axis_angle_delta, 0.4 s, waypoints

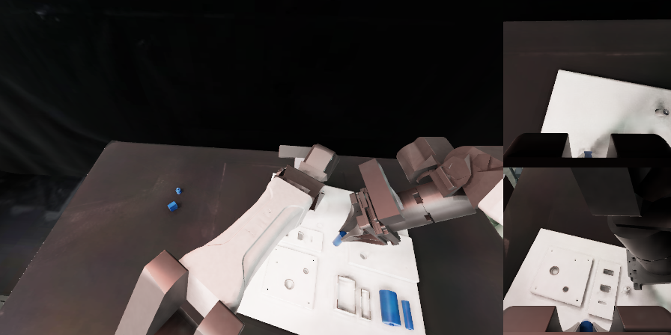R 365 -141 130, 0 71 -71, 100 1 1, 12. L 486 -50 34, 60 -5 -80, -6 -100 1, 6. Camera 192 55 550, 63 0 -78, 4 -100 2

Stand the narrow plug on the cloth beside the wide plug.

right position: 0.0 0.0 0.0; rotation: -0.06 1.00 0.01 0.1; gripper: 0.0
left position: -0.7 2.5 4.2; rotation: 0.13 0.01 -0.99 2.7; gripper: 0.0
